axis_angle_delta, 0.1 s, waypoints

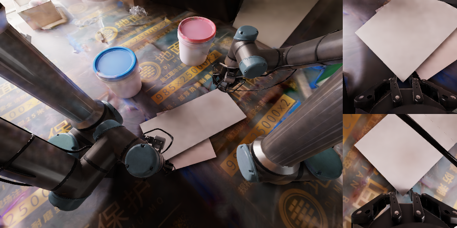R 403 -221 12, -7 1 -100, 28 96 0, 41. L -2 106 12, 8 -1 -100, -28 -96 -1, 41. Camera -64 32 651, 43 3 -90, 2 -100 -2

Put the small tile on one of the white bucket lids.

right position: -0.4 0.4 0.2; rotation: 0.33 0.94 0.00 5.8; gripper: 4.0
left position: 0.2 -0.2 0.4; rotation: -0.38 -0.93 0.00 5.3; gripper: 4.0
